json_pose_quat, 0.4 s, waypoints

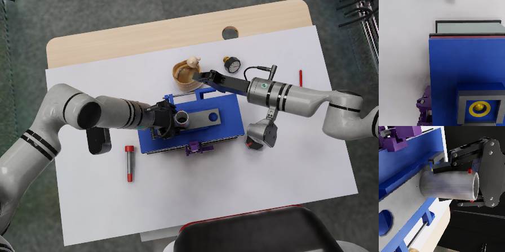R 406 -28 196, 48 78 -39, 12 39 91, 0. L 322 34 141, 1 -50 -87, 100 1 1, 32. Camera 155 35 984, 18 -3 -98, -17 -98 0
{"right": {"position": [0.406, -0.028, 0.196], "rotation": [0.178, 0.187, 0.813, 0.521], "gripper": 0.000}, "left": {"position": [0.322, 0.034, 0.141], "rotation": [0.188, 0.681, 0.685, -0.178], "gripper": 0.032}}

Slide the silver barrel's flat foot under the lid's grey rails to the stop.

{"right": {"rotation": [0.178, 0.187, 0.813, 0.522]}, "left": {"position": [0.322, 0.041, 0.141], "rotation": [0.186, 0.680, 0.687, -0.178], "gripper": 0.000}}
